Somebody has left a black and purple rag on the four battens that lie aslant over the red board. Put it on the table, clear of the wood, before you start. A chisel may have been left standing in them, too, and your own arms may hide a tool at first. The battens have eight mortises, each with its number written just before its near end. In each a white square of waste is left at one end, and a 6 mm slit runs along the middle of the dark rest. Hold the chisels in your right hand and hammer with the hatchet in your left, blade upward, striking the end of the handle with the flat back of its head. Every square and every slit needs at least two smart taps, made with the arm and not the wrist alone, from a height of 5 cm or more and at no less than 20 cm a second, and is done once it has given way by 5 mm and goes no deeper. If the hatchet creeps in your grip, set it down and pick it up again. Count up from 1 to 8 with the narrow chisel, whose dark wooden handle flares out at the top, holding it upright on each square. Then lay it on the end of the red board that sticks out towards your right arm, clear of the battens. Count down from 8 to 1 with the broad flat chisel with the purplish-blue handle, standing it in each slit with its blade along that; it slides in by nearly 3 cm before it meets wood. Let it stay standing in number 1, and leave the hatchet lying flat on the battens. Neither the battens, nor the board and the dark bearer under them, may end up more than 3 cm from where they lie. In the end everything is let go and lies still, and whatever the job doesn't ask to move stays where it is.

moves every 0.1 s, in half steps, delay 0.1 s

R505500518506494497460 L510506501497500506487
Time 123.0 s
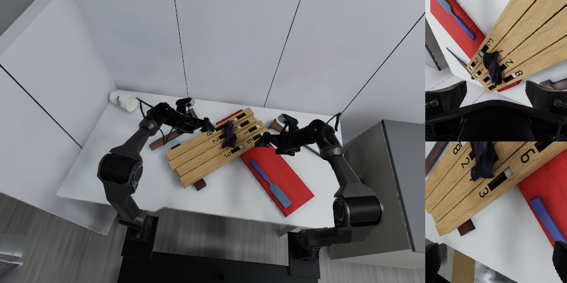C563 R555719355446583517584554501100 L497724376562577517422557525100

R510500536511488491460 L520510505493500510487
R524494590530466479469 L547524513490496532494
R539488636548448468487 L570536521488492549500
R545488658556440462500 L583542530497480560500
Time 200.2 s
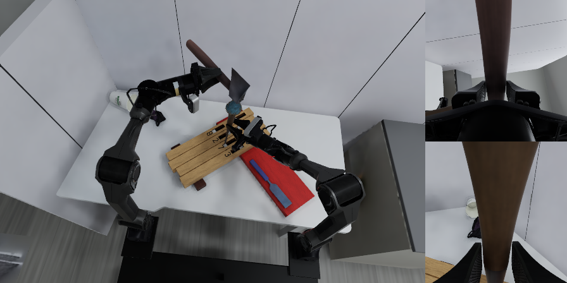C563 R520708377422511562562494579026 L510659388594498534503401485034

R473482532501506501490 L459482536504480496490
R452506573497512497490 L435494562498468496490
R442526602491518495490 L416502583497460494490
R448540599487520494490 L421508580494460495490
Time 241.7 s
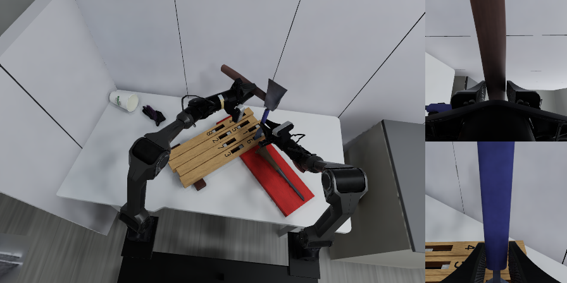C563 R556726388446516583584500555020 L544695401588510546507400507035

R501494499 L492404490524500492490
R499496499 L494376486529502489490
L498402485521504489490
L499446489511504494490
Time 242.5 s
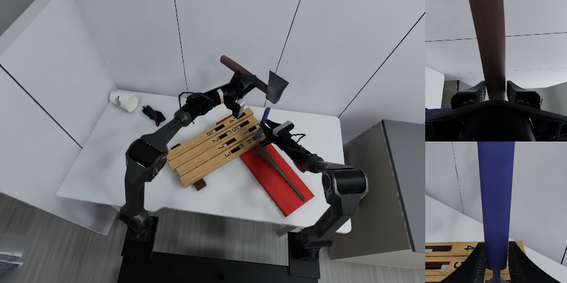C563 R557725388446516583584499555020 L542680401588500547503400495035

L504516498
L501514499
L501510499
L500504500
hold
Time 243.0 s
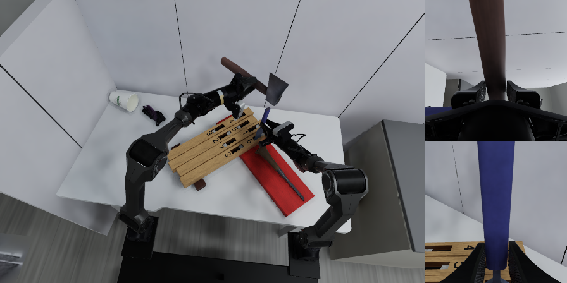C563 R557725388446516583584499555020 L543682400589502546504400496035

hold
hold
R501484493504500501490 L497468497507500495490
R501466487507500501490 L496440496511498491490
R500444479513498501490 L495414493516498488490
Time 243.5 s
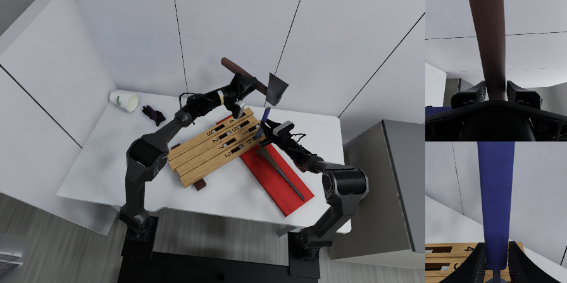C563 R557723388446514583584499555020 L543682400589501546504400496035

R500434473517498502490 L492394490522498485490
R500434470517498502490 L492410490519498488490
R500440470516500501490 L494438492512500492490
R484460499510498501490 L478466512507494495490
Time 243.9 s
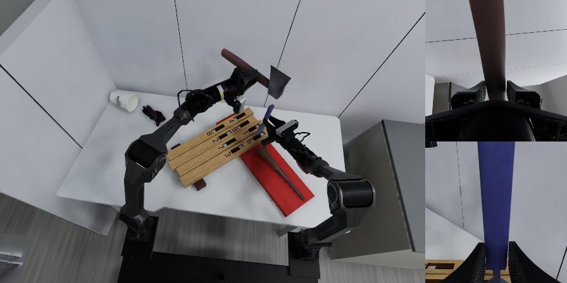C563 R557712385446506584584494554020 L543671400589493546498401489035

R467480530 L460482534503486497490
R449506570494498500490 L436504561497478500490
R441528598489500501490 L415520585494470503490
R445544593484502499490 L417534584492470503490
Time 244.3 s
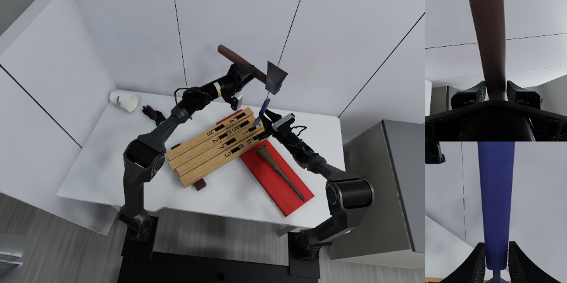C563 R550707390444503583582493556020 L538669404587492549497401487035

R454552580484504499490 L430544574490474505490
R475538548489504501490 L457536550492482503490
R490522523494502500490 L483524525494490503490
R498510509 L498510509
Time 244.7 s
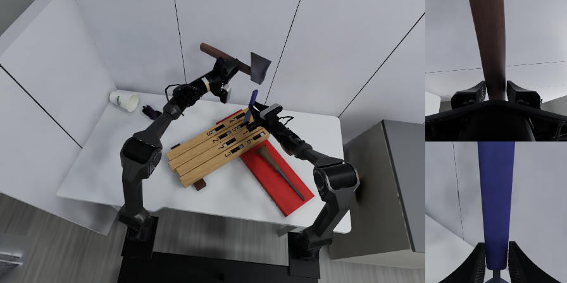C563 R544714402445509583583496555020 L527675415580496560500400492035

R499506504
R499506504 L501496499
R499506504 L500496500
R500504503
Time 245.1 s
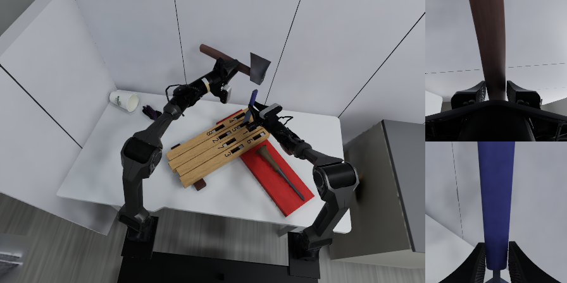C563 R544714402445510583583496555020 L527676415579496561501400493035

hold
L499496501
L499496499
L499496499
